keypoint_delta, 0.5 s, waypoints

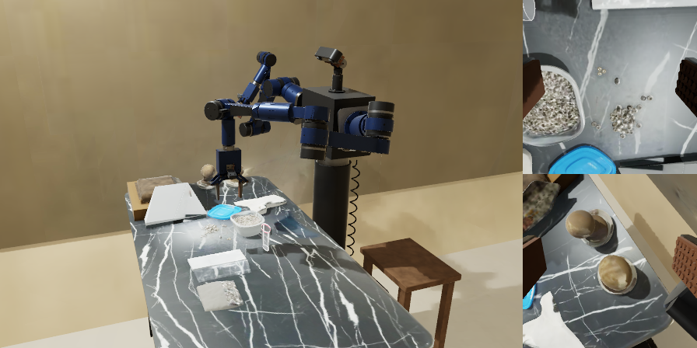R -125 522 2276, -52 83 -20, 21 35 91, 74. L -117 652 1534, -1 100 -7, -94 -3 -34, 75. Camera 847, 0 34 94, 100 0 0

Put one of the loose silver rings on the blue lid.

R500500500 L451517522507503507499496527
